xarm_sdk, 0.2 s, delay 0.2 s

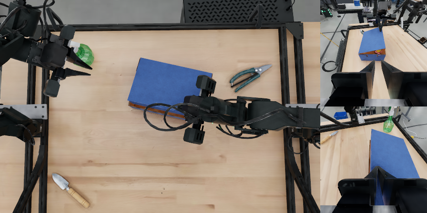R 62 -49 150, 17 69 -70, 97 -24 0, 0. L 158 216 216, -19 -80 -57, -98 21 3, 14. Camera -1 -3 847, 9 2 -100, 0 -100 -2
right.set_servo_cartesian([61.6, -49.3, 150.1, 179.6, -45.6, 76.6])
right.set_gripper_position(0)
left.set_servo_cartesian([158.1, 215.5, 216.4, 176.9, -55.2, -99.9])
left.set_gripper_position(146)

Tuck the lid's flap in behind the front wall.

right.set_servo_cartesian([53.9, -47.6, 117.7, 180.4, -45.2, 76.1])
left.set_servo_cartesian([158.6, 214.5, 216.6, 178.4, -55.4, -101.3])
left.set_gripper_position(149)
